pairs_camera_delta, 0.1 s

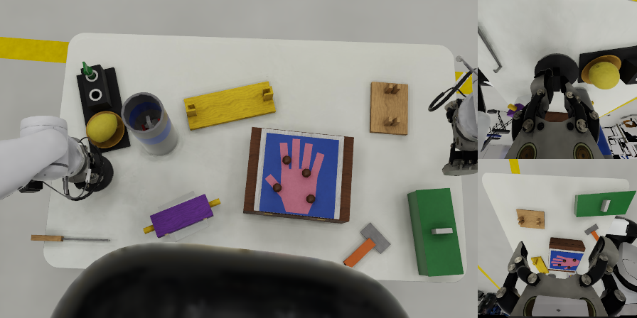R 409 -34 875, 15 20 97, 2 98 -20, 123. L -334 29 1032, 0 20 98, -11 -97 20, 13. Camera 1092, 0 -20 -98

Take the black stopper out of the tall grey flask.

R: position x=+0 y=+0 z=+0 rotation rx=+0.1 ry=-0.1 rz=+0.0 | L: position x=-2 y=+4 z=+16 rotation rx=+0.0 ry=+0.0 rz=-0.1 grip=-13
